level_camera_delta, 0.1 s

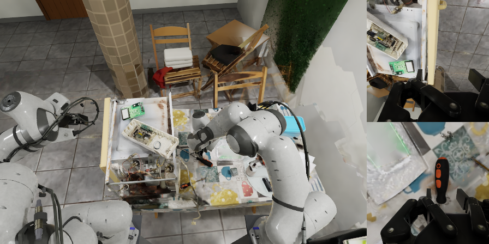R 111 1240 595, 12 97 -21, -56 -11 -82, 54. L -480 792 523, 9 93 36, -98 15 -14, 89. Camera 1319, -1 83 56, 100 1 0

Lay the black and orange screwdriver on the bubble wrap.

R499498499500500500499 L500500500500500500501
